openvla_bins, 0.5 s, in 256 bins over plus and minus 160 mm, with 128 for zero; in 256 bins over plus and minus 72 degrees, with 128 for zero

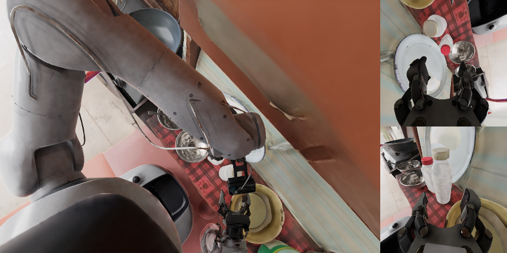R 163 244 703, 7 -93 37, 100 7 -1, 83. L 110 89 601, 10 31 95, -98 18 5, 70. Camera 875, 0 -25 -97

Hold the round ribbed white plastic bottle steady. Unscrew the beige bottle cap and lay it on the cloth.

126 127 133 129 128 127 174 148 158 130 132 125 141 138
